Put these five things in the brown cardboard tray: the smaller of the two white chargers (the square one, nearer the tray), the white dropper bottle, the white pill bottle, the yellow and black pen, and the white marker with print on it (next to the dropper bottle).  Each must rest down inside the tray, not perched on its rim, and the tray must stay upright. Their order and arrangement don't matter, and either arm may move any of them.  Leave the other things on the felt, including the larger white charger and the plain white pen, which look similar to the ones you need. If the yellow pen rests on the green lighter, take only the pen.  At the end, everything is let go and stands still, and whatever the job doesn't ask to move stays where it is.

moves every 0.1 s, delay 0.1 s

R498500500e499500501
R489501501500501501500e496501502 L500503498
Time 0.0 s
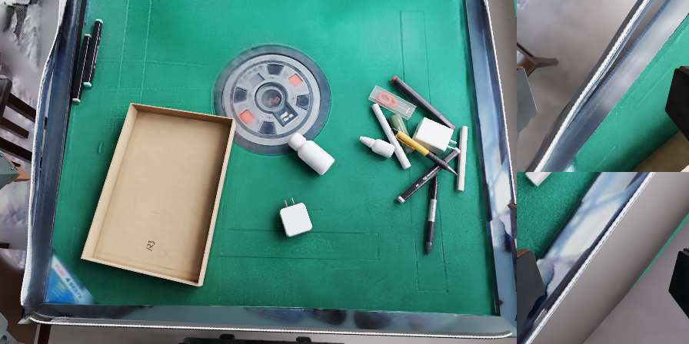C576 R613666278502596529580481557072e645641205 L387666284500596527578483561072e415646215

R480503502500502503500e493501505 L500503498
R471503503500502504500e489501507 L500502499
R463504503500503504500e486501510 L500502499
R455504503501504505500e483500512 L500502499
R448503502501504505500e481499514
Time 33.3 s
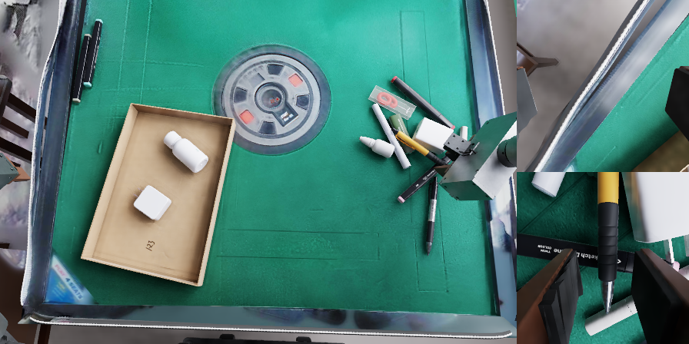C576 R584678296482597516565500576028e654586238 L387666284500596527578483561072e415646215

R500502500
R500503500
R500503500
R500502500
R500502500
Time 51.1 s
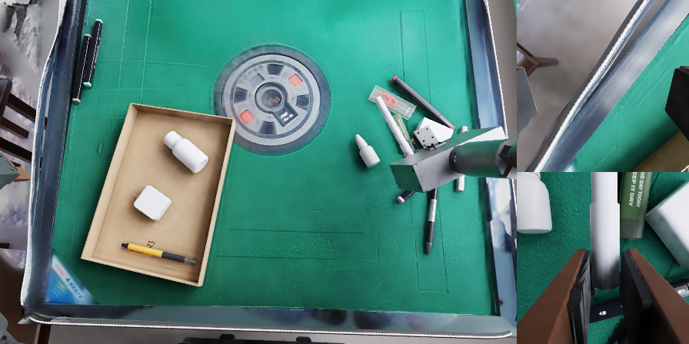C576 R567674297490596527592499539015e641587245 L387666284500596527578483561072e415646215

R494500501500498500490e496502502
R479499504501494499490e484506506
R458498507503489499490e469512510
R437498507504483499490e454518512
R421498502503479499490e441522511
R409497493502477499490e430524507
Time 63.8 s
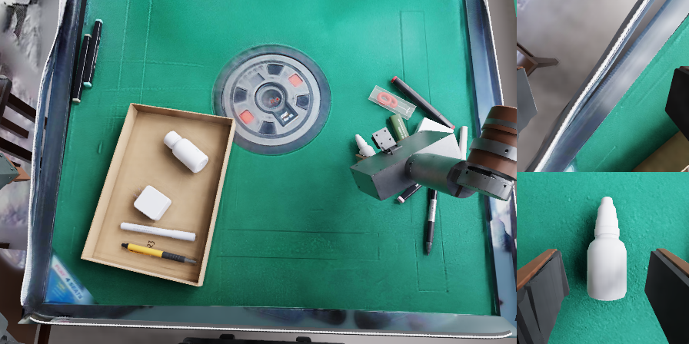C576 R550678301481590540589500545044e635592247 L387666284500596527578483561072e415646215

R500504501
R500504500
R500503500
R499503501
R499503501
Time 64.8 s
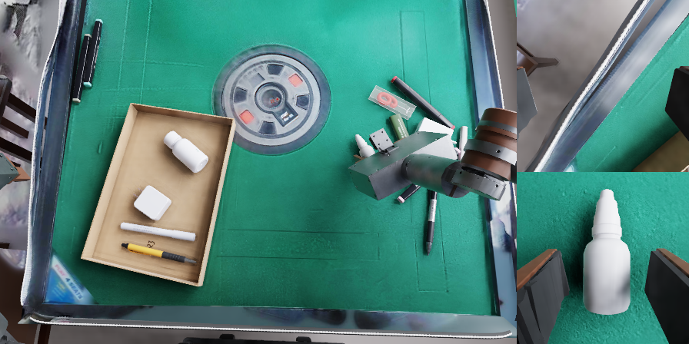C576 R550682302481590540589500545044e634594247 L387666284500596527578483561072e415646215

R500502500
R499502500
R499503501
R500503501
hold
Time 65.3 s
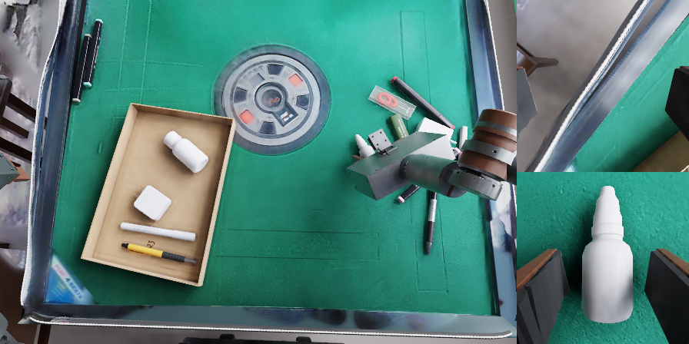C576 R550683302481590540589500545044e633595247 L387666284500596527578483561072e415646215

hold
hold
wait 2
R500500500500500500460
R500500500500500500460
R500500500500500500476
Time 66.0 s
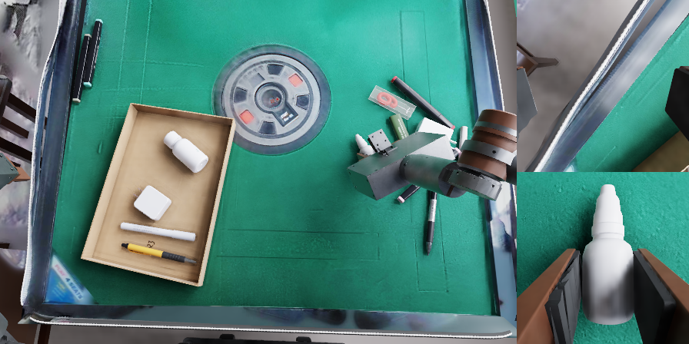C576 R550683302481590540589500545025e633595247 L387666284500596527578483561072e415646215

R500500500500500500477
R500500500500500500477
hold
R500494500
R500488500
R499485500
R500485501
R500485501
R500485501
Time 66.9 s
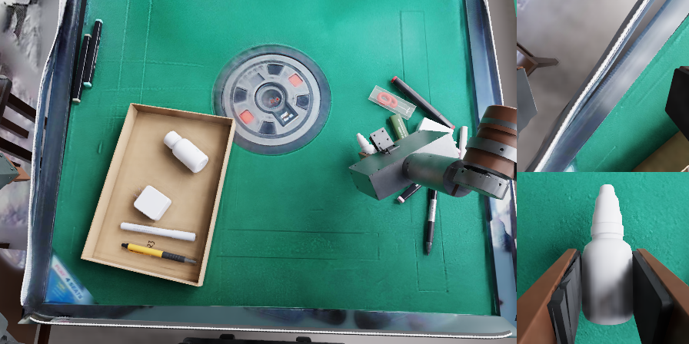C576 R550678302481590539589499546024e634592247 L387666284500596527578483561072e415646215

R500485500
R500486500
R499492501
R499498501
hold
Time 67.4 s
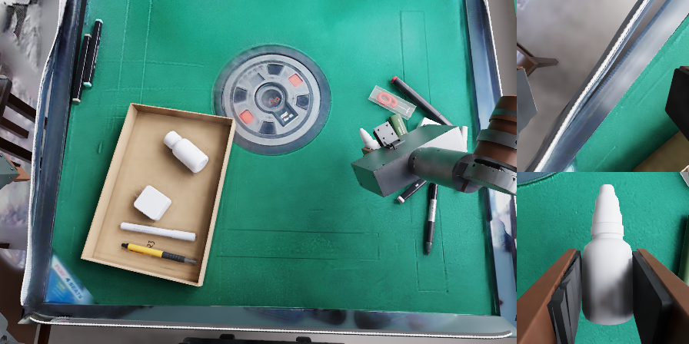C576 R550673302481590539589499546024e634589248 L387666284500596527578483561072e415646215

hold
R494499501500499500490e495501501
R475499504500495500490e481505505
R450498505501490500490e461509509
R427497501502485500490e444513509
R411496494501482500490e430514506
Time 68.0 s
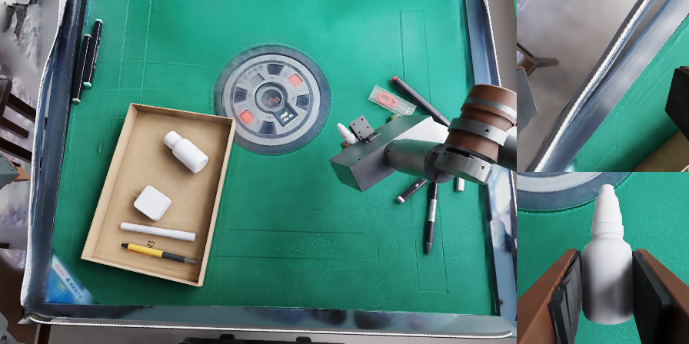C576 R536671305478590539584498555024e623591250 L387666284500596527578483561072e415646215

R401496485500481500490e421514501
R398495474500480500490e418512494
R401496463499480500490e420509487
R411496456498481501490e428506482
R426496455498483501490e440504480
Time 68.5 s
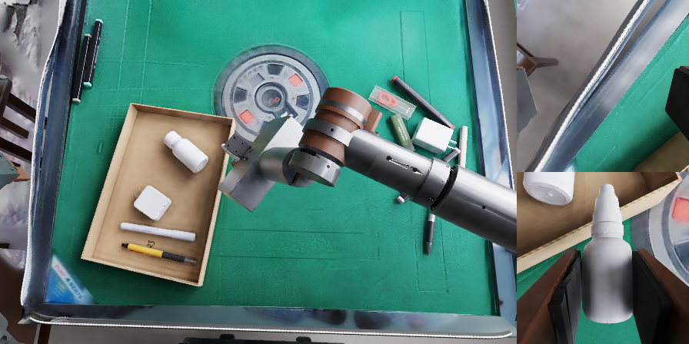C576 R486669295465590528559497581024e585597250 L387666284500596527578483561072e415646215

R445498461498488500490e454502482
R467499475498493500490e472500488
R487499490499497500490e490500495
R498500498
hold
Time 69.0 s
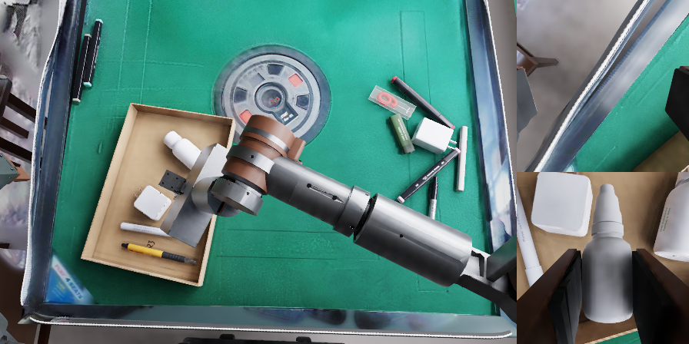C576 R465668282461590520545500589024e567598244 L387666284500596527578483561072e415646215

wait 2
R500505500
R500510500
R500512500
R500511500
R500510499
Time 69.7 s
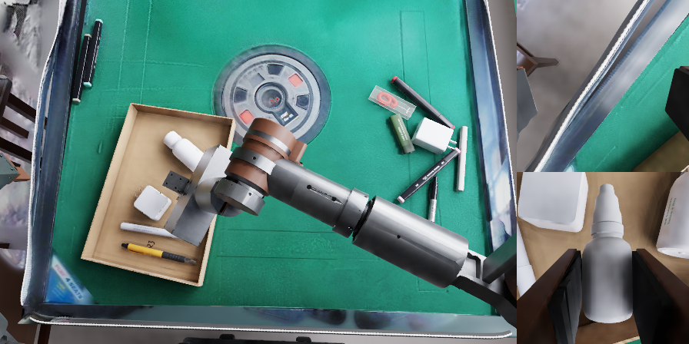C576 R465672283461590520545500589024e566600243 L387666284500596527578483561072e415646215

R500509499
R500507499
R500506500
R500506500
R500506499
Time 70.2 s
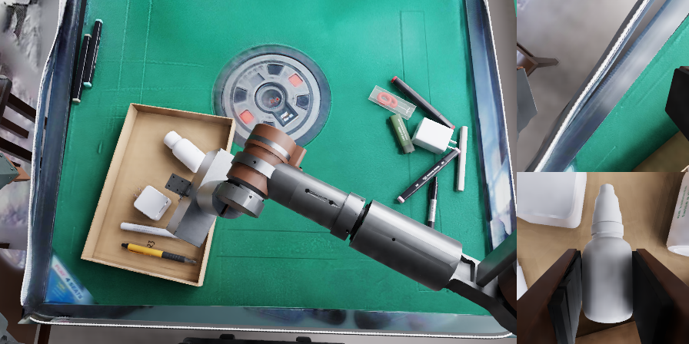C576 R465676283461590520545500589024e566602242 L387666284500596527578483561072e415646215

R500505500
R500505500
R500504500
R500504499
R500503500
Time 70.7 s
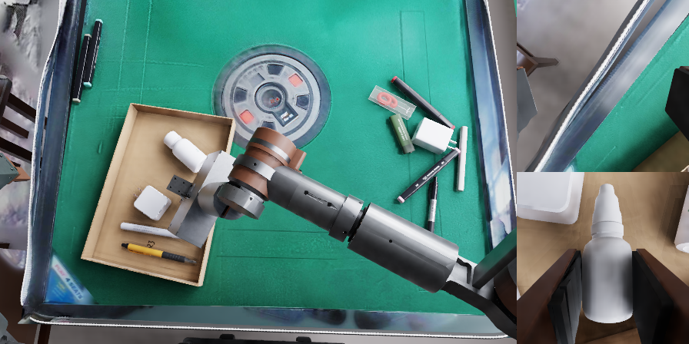C576 R465678283461590520545500589024e565603242 L387666284500596527578483561072e415646215

R500503500
R500503500
R500503500
R500503500
R500503500
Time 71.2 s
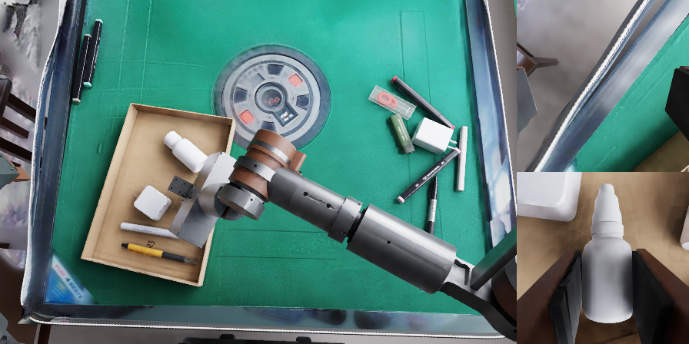C576 R465680283461590520545500589024e565603241 L387666284500596527578483561072e415646215

R500502500
R500502499
R500502500e501506497
R500503500e500506497
R499503499
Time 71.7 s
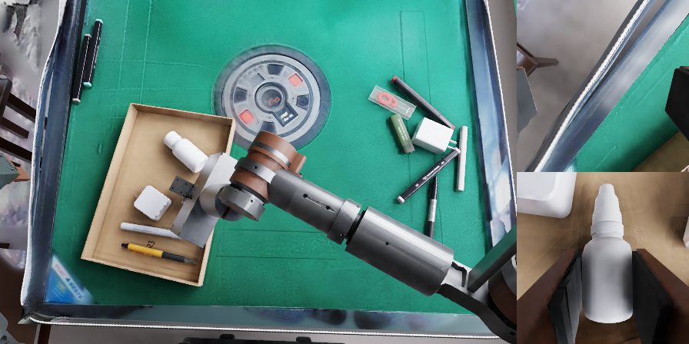C576 R466681283462590520545499589024e565605240 L387666284500596527578483561072e415646215

R500502499
R500502500
hold
hold
hold
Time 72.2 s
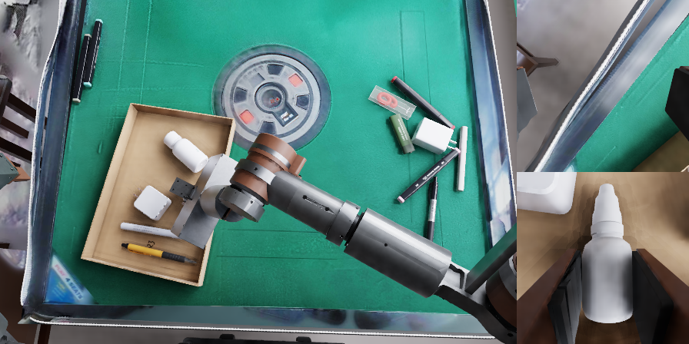C576 R466682283462590520545499589024e565605240 L387666284500596527578483561072e415646215

hold
R500500500500500500514
R500500500500500500512
R500500500500500500505
hold
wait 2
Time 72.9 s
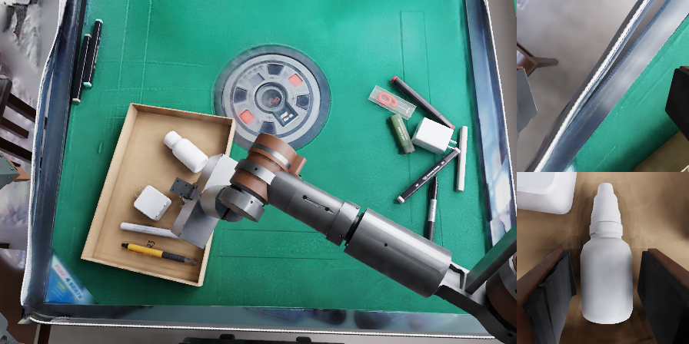C576 R466682283462590520545499589035e565605240 L387666284500596527578483561072e415646215

hold
R500494500
R500488500
R500486500
R500485501
R500491501
R500491501
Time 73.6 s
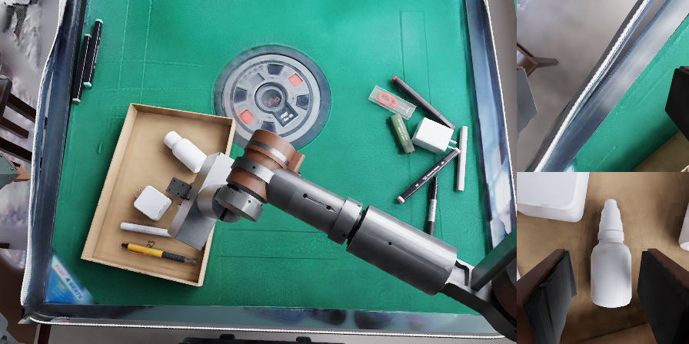C576 R465677282462590520544499590035e565604241 L387666284500596527578483561072e415646215

R500488500
R500485500
R500485500
R500491501
R500497501
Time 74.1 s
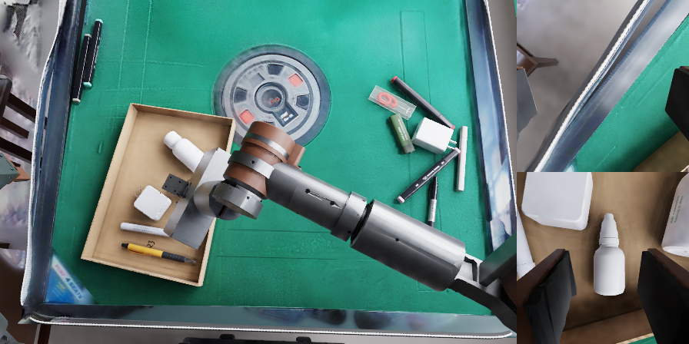C576 R465671282462590520544499590035e566601243 L387666284500596527578483561072e415646215

hold
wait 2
R503499500e504501502
R510494501499502500500e512500506
R521488502498504500500e522499510
R532483503498506500500e533499514
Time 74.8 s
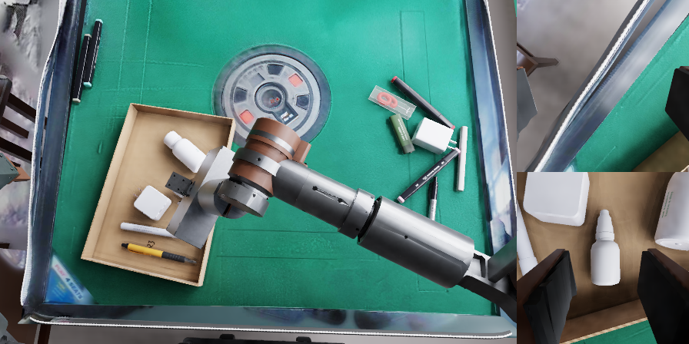C576 R468669282462591519546501589035e570601244 L387666284500596527578483561072e415646215

R542480503498508499500e540498515
R549478501499508499500e545496515
R553478498500508498500e548494514
R555481495500508497500e546493511
R552482494500508498500e543493508
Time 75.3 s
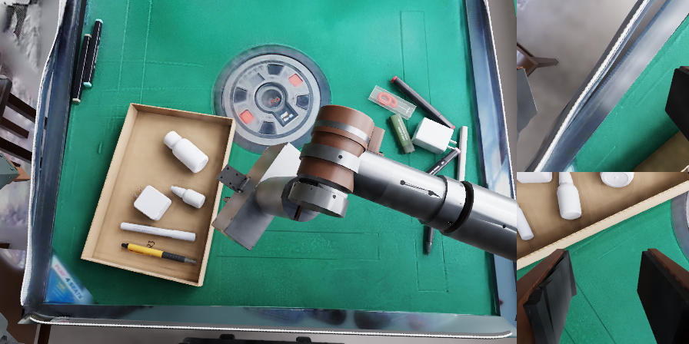C576 R492658280467592522559502581035e591599251 L387666284500596527578483561072e415646215

R547486494500507498500e538494505
R537490494501505498500e529495503
R522494496501503498500e517497501
R509498499e506498500
hold
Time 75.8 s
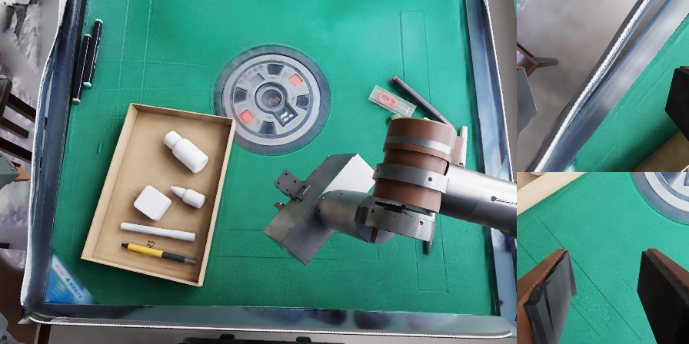C576 R510653276473593525567500575035e606596252 L387666284500596527578483561072e415646215

hold
hold
hold
hold
hold
